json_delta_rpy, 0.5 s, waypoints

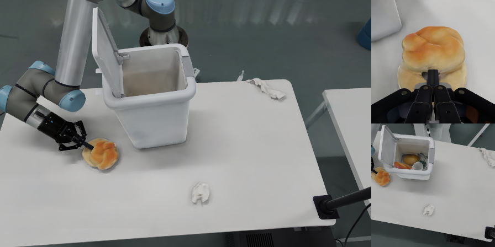R 631 23 40, -3 82 -57, 100 3 0, 0. Camera 797 476 864, -43 -19 -88, -42 91 1

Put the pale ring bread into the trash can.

{"arm": {"position": {"x": 0.7, "y": -7.2, "z": -1.0}, "rotation": {"roll": -0.1, "pitch": -0.1, "yaw": -0.1}}}
